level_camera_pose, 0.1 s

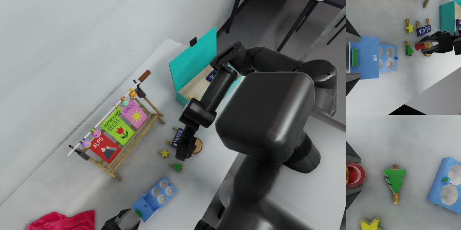R 55 955 243, -12 94 -32, -93 1 36, 36. L -155 824 -39, 54 66 53, 70 0 -71, 47. Camera 989, 0 90 44, 100 0 0
R514739311488594468407501536036 L461706240554566553570500429047

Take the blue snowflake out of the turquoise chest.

R514733311488594468407500536039 L461706240554566553570500428047
